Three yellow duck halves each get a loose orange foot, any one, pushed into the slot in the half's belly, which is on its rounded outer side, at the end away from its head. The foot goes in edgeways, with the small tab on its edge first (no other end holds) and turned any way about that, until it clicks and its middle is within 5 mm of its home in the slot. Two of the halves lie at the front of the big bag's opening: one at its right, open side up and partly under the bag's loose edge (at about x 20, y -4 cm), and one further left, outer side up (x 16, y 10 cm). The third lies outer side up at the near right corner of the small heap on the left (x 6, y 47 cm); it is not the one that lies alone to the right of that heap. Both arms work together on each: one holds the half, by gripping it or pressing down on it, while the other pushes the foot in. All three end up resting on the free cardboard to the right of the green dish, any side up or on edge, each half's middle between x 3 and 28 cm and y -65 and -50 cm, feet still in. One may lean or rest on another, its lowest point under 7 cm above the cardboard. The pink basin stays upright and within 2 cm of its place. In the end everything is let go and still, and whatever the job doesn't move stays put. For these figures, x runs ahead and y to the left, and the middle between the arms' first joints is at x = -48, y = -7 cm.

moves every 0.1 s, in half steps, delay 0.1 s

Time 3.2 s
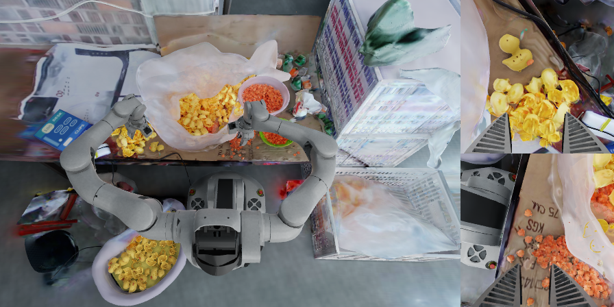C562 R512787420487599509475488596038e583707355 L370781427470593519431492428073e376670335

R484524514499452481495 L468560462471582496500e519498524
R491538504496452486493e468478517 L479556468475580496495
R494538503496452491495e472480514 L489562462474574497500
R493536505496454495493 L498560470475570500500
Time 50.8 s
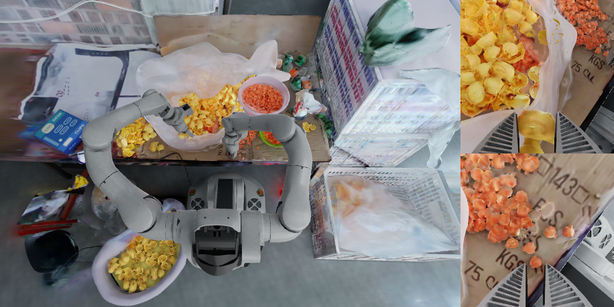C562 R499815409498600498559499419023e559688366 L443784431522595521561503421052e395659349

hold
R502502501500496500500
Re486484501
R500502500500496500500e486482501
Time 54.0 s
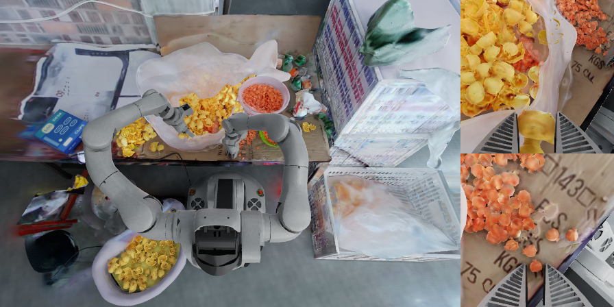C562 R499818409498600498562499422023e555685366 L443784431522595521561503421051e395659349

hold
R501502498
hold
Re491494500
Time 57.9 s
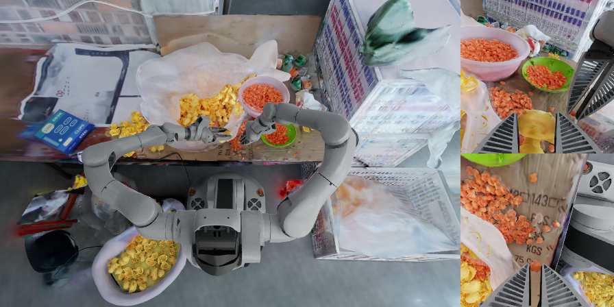C562 R514781414459591508511514402013e593666345 L499777426581549533548477415051e382687346

R538438523496524525500 L593516475505504457490
R533448515495520522500e541526456 L596510474507506456490
R533450515495520522500e538528459 L600504479507506456490
R525462520493518521500 L601506477507506456490
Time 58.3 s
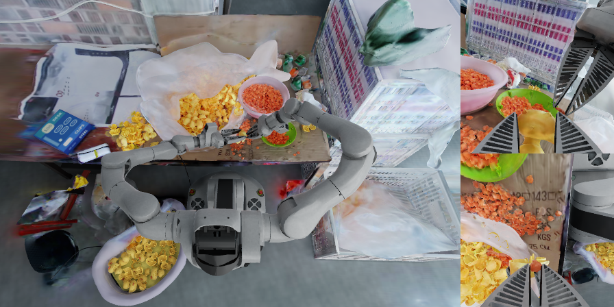C562 R522769417446583513492510401013e604670335 L518776424593519532537470412051e390707351

R518476521494516520500 L603504478506506455490
R515486519493514517500 L563510484503504474490
R513486518493512517500 L524512488499502493490e522538493
R507490513497506510500 Le498512492
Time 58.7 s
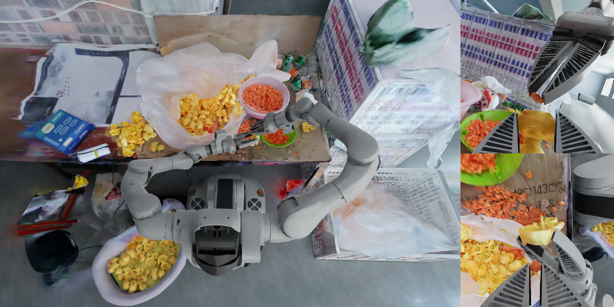C562 R525765421437576516479504402013e607675331 L533775421596496529526467409051e405725354

R503496504 L497510496
R497494501 L498510495
R497494501 L497506496
R499494502
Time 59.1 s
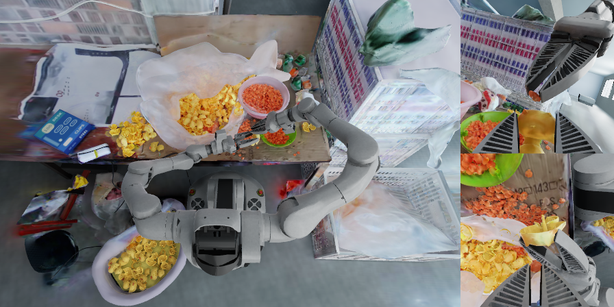C562 R526765422436575517477502403013e608676331 L533775421596496529526466410051e404726353

R500496500
hold
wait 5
R496508503
R495516504498500499500
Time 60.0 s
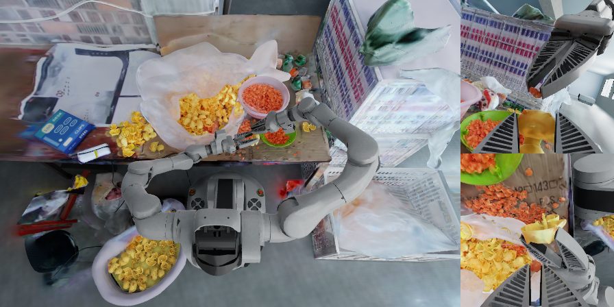C562 R526764422435574516478502403013e608676331 L533776420596496529526466410051e404726353

R495520504
R498514504
R498512504498500499500
R497512505
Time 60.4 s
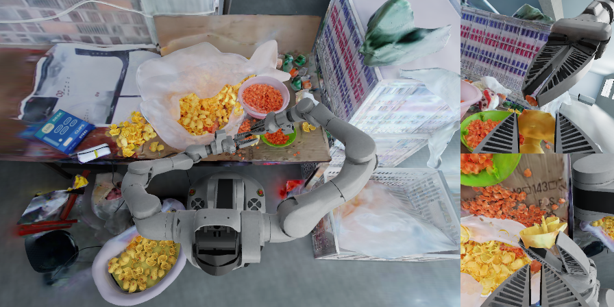C562 R525767423435575515478501402013e607677333 L533776420596496529526466410051e404726353

R496512503
R496512503
R496512503498498499500
R498512504
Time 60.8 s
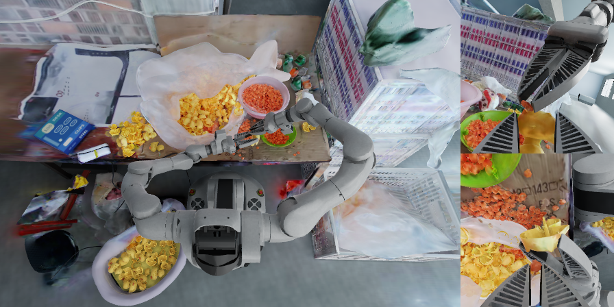C562 R525769423435575515478500402013e606678334 L533776420596496529526466410051e404726353

R497508501
R498504499
hold
hold
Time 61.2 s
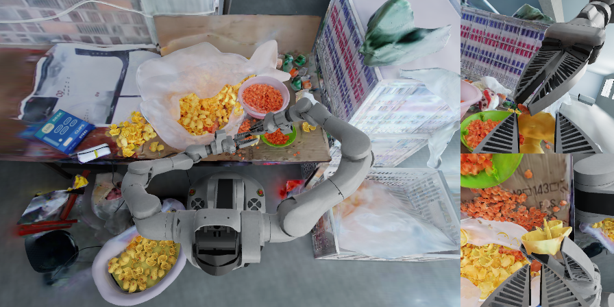C562 R524770424436575514479500402013e605678335 L533776420596496529526466410051e404726353

hold
R500502500
R502504501
R504506500
R507506499
R507506499
R507506499
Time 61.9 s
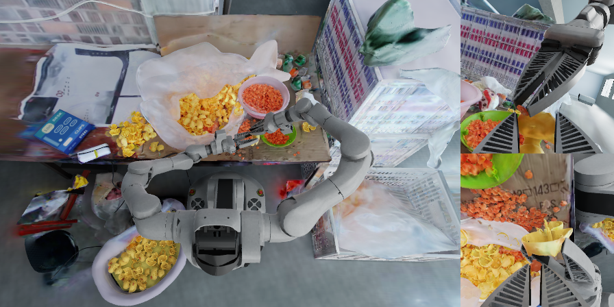C562 R525770424435575514479500402013e605678335 L533776420596496529526466410051e404726353

R507506499
R505504498
R505504498
R505504498
R504504497
R504502497
R504502497
R503502499
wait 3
R503500499
R504498500
R504498500
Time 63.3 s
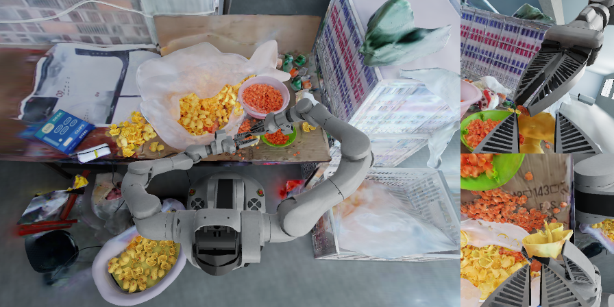C562 R525771424435575514479500402013e605679335 L533776420596496529526466410051e404726353

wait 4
R500502500
hold
R497504501
R497506501
R496506503
R495508502
R496506503
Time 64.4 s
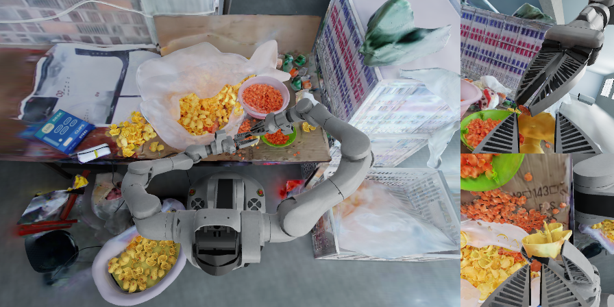C562 R525771423435575514479500402013e605679335 L533776420596496529526466410051e404726353

R496504503
R498502504
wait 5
R495500504
R495498504
R496496507
R498496508
R497498505
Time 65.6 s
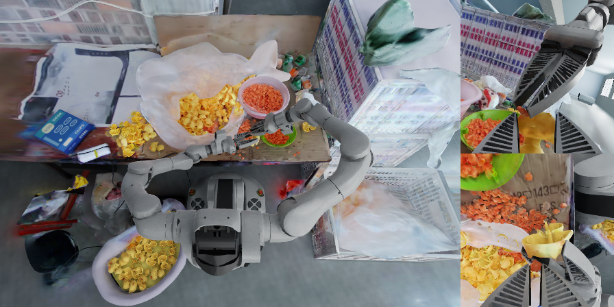C562 R525771424436575514479500402013e605679336 L533776420596496529526466410051e404726353

R496498503
R496498503
R496498503
R496498503
R496498503
R496498503
hold
R497498501
R497496501
R497494501
R498494499
R498494499
R497496501
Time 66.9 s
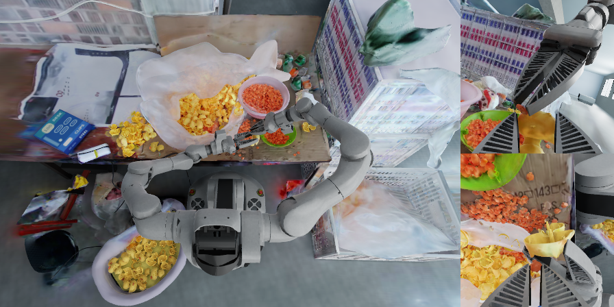C562 R526770424436575514479500402013e605678336 L533776420596496529526466410051e404726353

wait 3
R498498499
R497498496
R498500495
R497498496
R499500497
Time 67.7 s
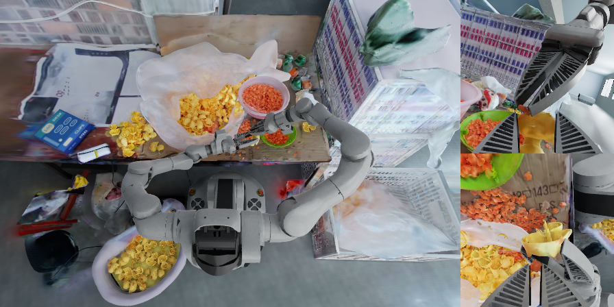C562 R525770423435575513479500402013e605678335 L533776420596496529526466410051e404726353

R501500498
hold
hold
hold
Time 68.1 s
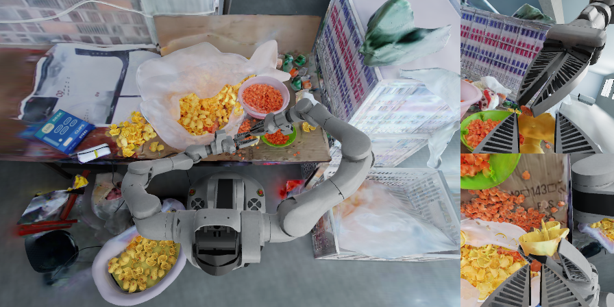C562 R525770423435575513479499402013e606678335 L533776420596496529526466410051e404726353

hold
hold
hold
R504504500
R509506500
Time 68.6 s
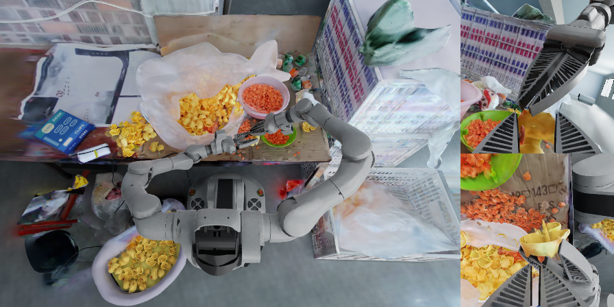C562 R525770423436575514479500402010e606678335 L533776420596496529526466410051e404726353

R512508499
R510510498
R500500500
R500500500
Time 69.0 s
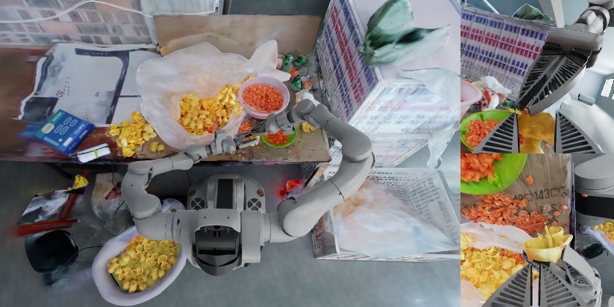C562 R527771424436575515479501402009e606679334 L533776420596496529526466410051e404726353

hold
hold
R495498497
R495498497
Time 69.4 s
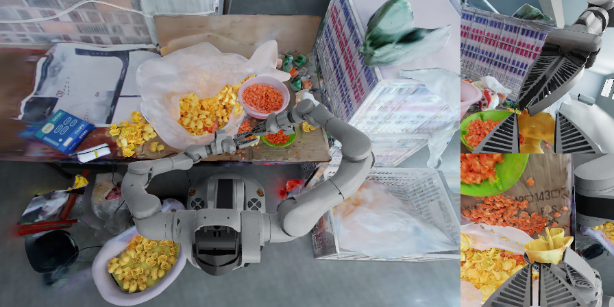C562 R528772424436575514478500402009e606679334 L533776420596496529526466410051e404726353

R496498498
hold
hold
hold
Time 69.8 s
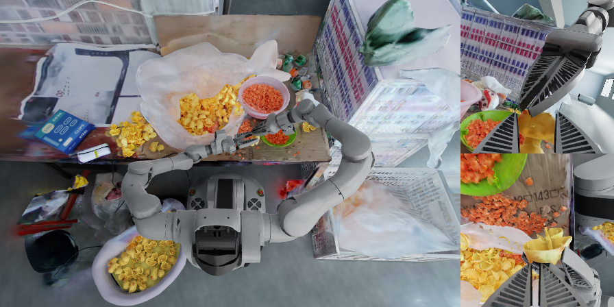C562 R527772423436575514479500402009e606679335 L533776420596496529526466410051e404726353

hold
hold
R498488499
R498476499
R528460495503502499505
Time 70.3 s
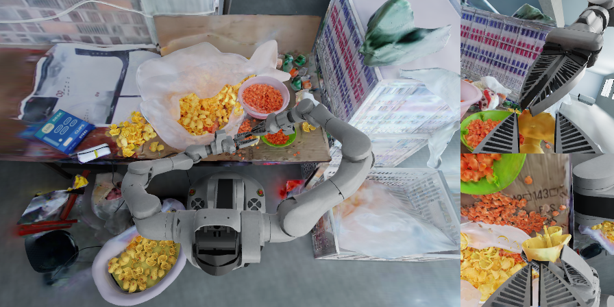C562 R527770423436575514479500402009e606679334 L533776420596496529526466410051e404726353

R555448491503502499505
R579472492501502498507
R588500497501502498505
R593522495500500500507
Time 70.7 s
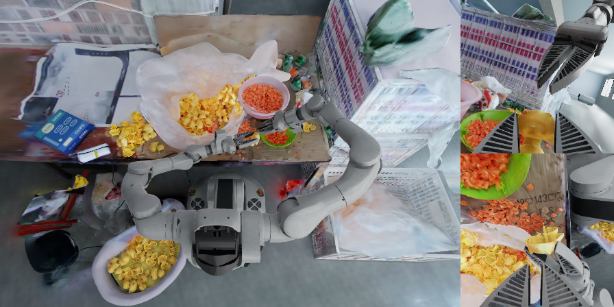C562 R537764421436575514479501402016e609678329 L533776420596496529526466410051e404726353

R591528495500500500505
R558526493
R522516493
R505508496
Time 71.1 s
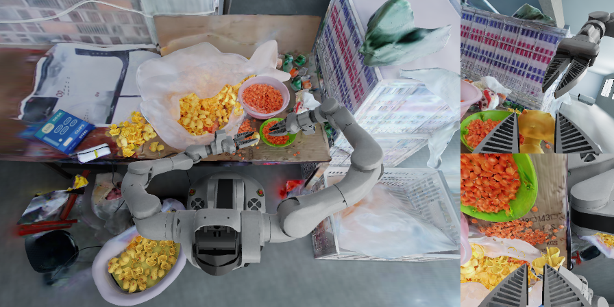C562 R550766421435575515479501402020e611681326 L533776420596496529526466410051e404726353

R506508497
R506508497
R506506497
R504504497
hold
